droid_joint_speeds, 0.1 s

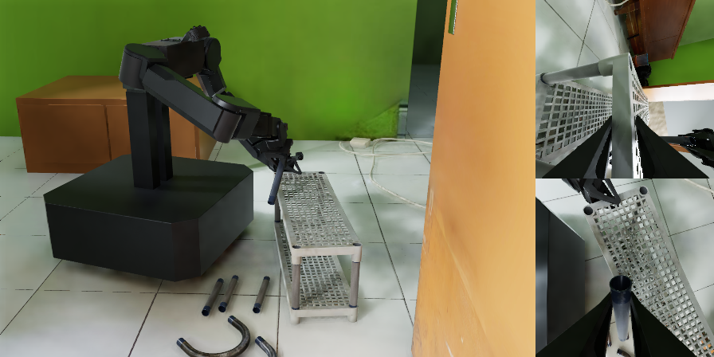R joints -72 22 102 -98 -64 7 46, 374 43 367, 7 46 -88, 100 -1 7, 23. L joints -7 -44 -32 80 113 -22 -2, 364 284 242, 86 -44 -25, 11 -31 94, 32. Camera 946 -1666 972, -32 88 -34, 94 34 0

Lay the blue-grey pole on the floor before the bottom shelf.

[-0.01, 0.04, 0.11, 0.00, 0.00, 0.01, 0.11, 1.00, 0.00, 0.00, 0.00, -0.01, 0.01, -0.01, -0.01, 0.73]
